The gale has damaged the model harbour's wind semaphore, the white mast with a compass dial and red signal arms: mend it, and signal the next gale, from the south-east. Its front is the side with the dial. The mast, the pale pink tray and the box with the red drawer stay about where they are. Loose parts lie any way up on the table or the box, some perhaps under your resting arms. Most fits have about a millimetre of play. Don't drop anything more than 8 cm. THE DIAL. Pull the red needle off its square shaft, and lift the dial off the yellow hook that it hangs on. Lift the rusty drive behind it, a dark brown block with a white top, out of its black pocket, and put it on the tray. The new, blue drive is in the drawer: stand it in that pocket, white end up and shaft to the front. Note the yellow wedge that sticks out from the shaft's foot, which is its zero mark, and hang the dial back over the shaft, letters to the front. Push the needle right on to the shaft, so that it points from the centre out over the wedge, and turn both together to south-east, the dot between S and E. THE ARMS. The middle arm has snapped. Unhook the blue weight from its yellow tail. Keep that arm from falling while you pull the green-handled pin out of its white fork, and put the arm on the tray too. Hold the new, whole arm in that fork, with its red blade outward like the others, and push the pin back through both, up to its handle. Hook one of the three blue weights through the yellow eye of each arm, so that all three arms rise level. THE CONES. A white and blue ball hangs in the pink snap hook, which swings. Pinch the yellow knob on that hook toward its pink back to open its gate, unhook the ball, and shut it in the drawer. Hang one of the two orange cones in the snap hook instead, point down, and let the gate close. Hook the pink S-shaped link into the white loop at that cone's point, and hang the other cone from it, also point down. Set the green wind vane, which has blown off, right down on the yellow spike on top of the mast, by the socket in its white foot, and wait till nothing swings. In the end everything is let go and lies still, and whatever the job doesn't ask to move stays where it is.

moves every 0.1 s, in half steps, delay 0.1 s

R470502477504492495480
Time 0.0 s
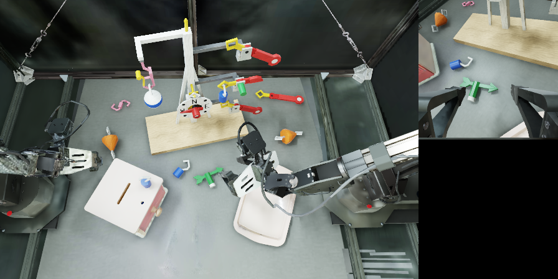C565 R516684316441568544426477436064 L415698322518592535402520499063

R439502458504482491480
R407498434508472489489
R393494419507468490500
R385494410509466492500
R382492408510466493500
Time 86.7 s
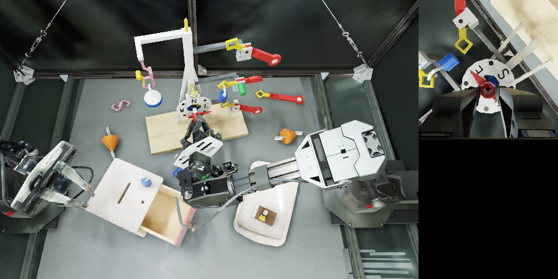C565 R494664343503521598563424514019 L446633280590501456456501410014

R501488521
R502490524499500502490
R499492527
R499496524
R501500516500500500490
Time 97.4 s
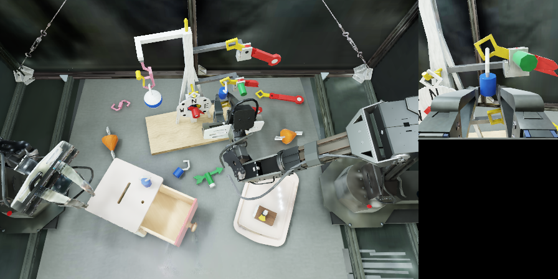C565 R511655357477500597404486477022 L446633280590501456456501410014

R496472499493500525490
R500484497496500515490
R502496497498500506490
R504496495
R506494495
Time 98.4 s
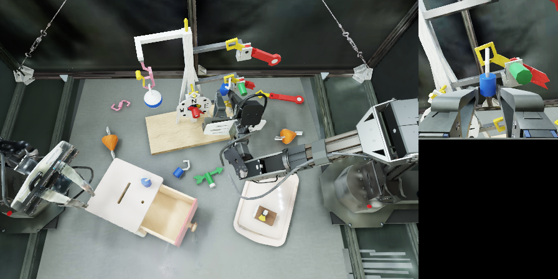C565 R512651356478501597405476479022 L446633280590501456456501410014

R506494482
R500496480
R497506480
R497508488
R496508492
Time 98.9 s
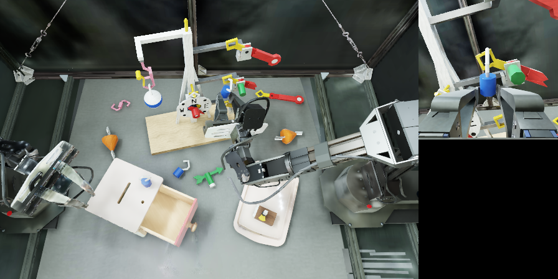C565 R512650353477500597405476478022 L446633280590501456456501410014

R496506495
R498506496
R498508496
R498506496
hold
hold
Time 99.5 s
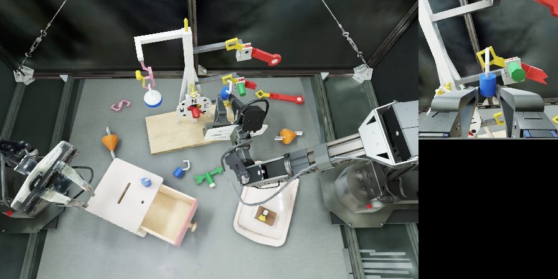C565 R512650352477500597405476478022 L446633280590501456456501410014

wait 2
R498512483500500497490
R497522468
R497548470498498496490
R498568483496498495490
R507594498494498495490
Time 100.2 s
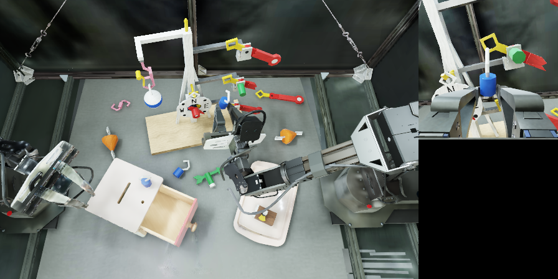C565 R511658347476502597405478477022 L446633280590501456456501410014

R513612502491500496490
R513604502490500500490
R513592502490500503490
R510554503493500502490
R509524504
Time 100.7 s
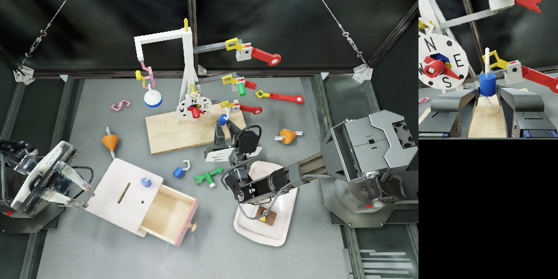C565 R512678347475508596406475478022 L446633280590501456456501410014

R506506505
R506504505
R506502505
R506502505
R505500504
R503500502
hold
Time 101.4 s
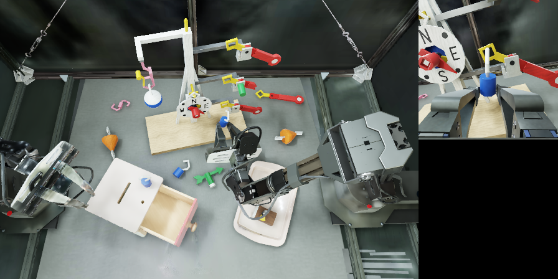C565 R513679347475509596406476478022 L446633280590501456456501410014

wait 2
R500498507
R496498512502502501490
R493496515
R495496514
R490496513502502504490
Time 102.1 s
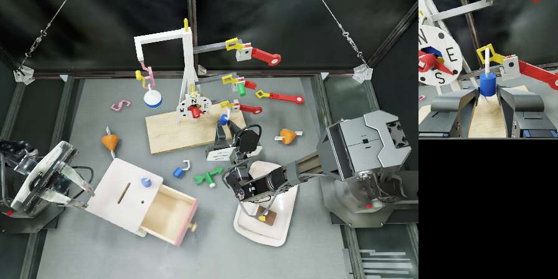C565 R513679349476508597405476478022 L446633280590501456456501410014

R491498516
R491498516503502502490
R493496510
R493496502
R494498505
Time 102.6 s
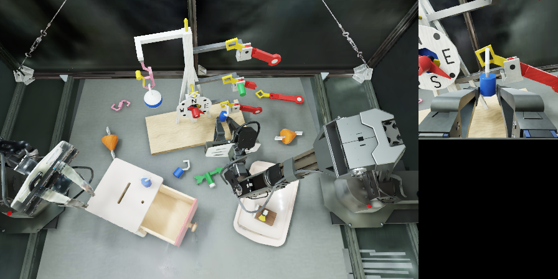C565 R512679352476507597405476479022 L446633280590501456456501410014

R490498510
R490498513
R491500516
R490504513
R490506510
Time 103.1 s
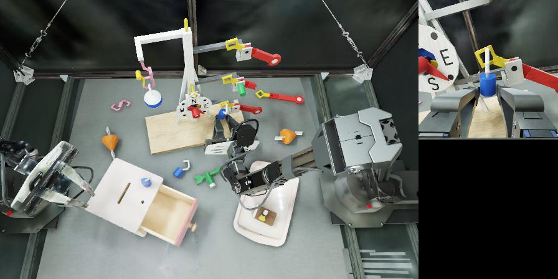C565 R511680354476507597405476479022 L446633280590501456456501410014

R490506510
R491508508
R491508508
R491506508503500500490
R491508506502500494490
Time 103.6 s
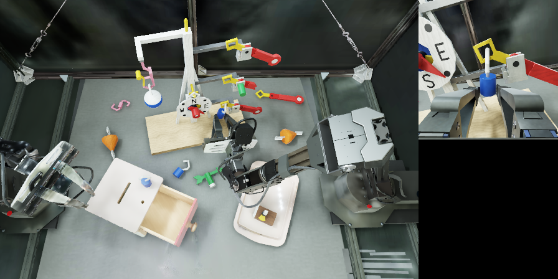C565 R511682356476506597405476478022 L446633280590501456456501410014

R493510502503500490490
R495506504502500491490
R496510502503500490490
R496512502504500488490
R498508503503502490490
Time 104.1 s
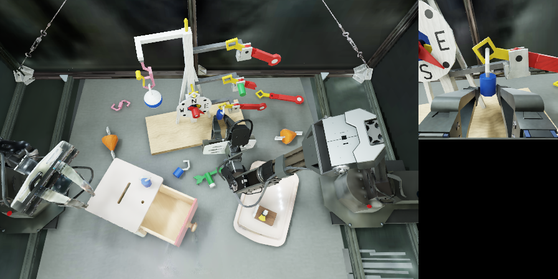C565 R510685356476507597404484478022 L446633280590501456456501410014

R498506503503502490490
R500510503504502485490
R500508503503502490490
R503506502502502491490
R504510501503500490490
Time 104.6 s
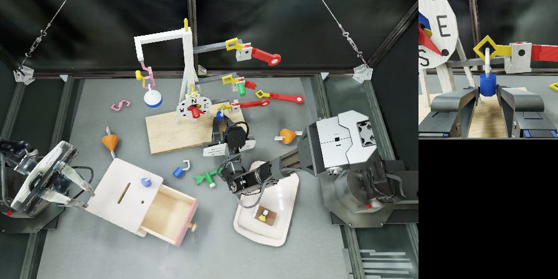C565 R511687356477507597403492477022 L446633280590501456456501410014

R507512500503500490490
R507510500503500490490
R504504501502500491490
R503502500
hold
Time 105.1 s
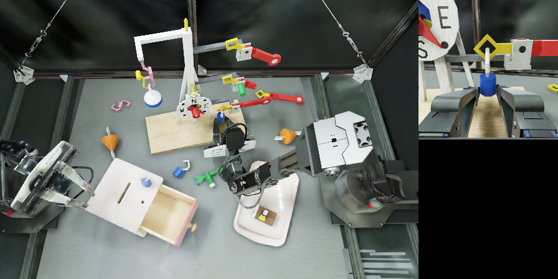C565 R511688356477507597403497477022 L446633280590501456456501410014

hold
hold
R503502500500502500514
R503502500500502500512
R500500500500500500508
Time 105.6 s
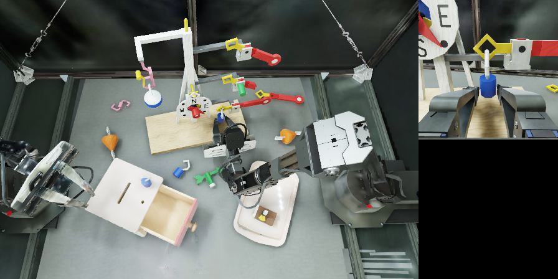C565 R512688356478507597403498478032 L446633280590501456456501410014

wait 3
R501496498
R502490497
R508488473
R510486450
R509482449505494486506
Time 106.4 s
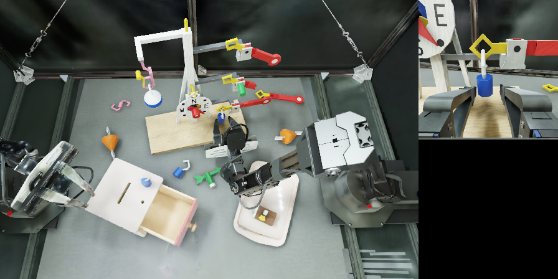C565 R514688354479507597402499478032 L446633280590501456456501410014

R506478459510490470506
R512474481516488449500
R514470491521488436500
R513466492528484421500
R512464491532482411500
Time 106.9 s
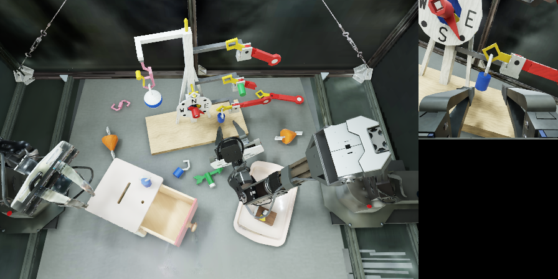C565 R517684349472505596415546473037 L446633280590501456456501410014

R514462495536482407500
R515460497539482406500
R516460499541484406500
R518460503541486406500
R519460505544490406500
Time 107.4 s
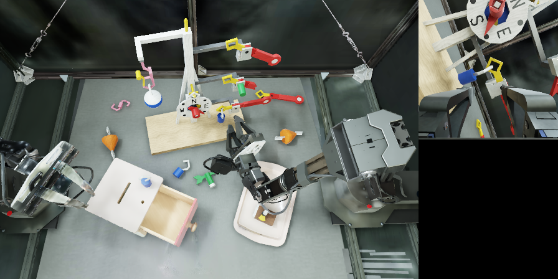C565 R520676348462501593481598490037 L446633280590501456456501410014

R520462507546492407500
R521462509547492408500
R520462510549494409500
R522462511551496410500
R523462510552498409500
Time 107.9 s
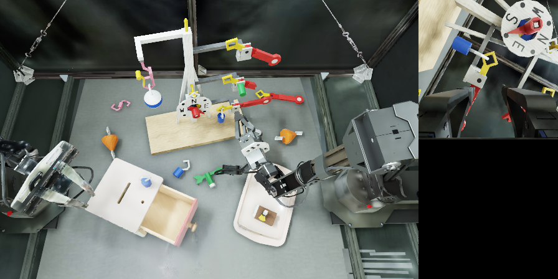C565 R524668350456497590554579529037 L446633280590501456456501410014

R523464510553500410500
R523464510555500411500
R523464510556504410500
R523464510558506411500
R522464511559508412500
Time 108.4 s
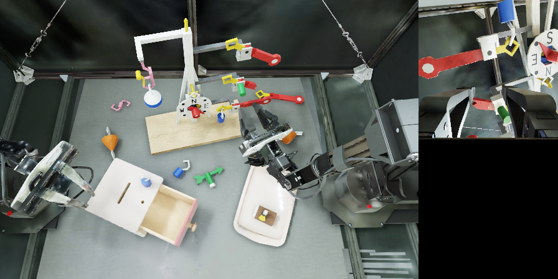C565 R528660351453491588588503548037 L446633280590501456456501410014

R523464513559508412500
R522466511558510414500
R522468511557512418500
R514474511552512429500
R510478510546512437500
